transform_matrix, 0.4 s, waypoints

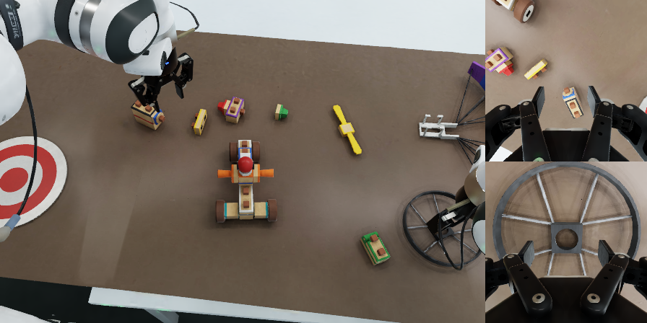R 338 -409 44, 0 0 -100, 48 -87 0, 76. L 513 233 182, -1 2 -100, -70 72 2, 60. Camera -7 8 859, 49 6 -87, 10 -99 -1
right matrix: 0.875 0.484 0.003 0.338 0.484 -0.875 -0.002 -0.409 0.001 0.003 -1.000 0.044; gripper: 0.076
left matrix: -0.717 -0.697 -0.013 0.513 -0.698 0.716 0.020 0.233 -0.004 0.023 -1.000 0.182; gripper: 0.060

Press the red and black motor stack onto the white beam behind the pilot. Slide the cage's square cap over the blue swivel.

right gripper: 0.077
left matrix: -0.385 -0.923 0.004 0.574 -0.923 0.385 0.003 0.330 -0.005 -0.003 -1.000 0.114
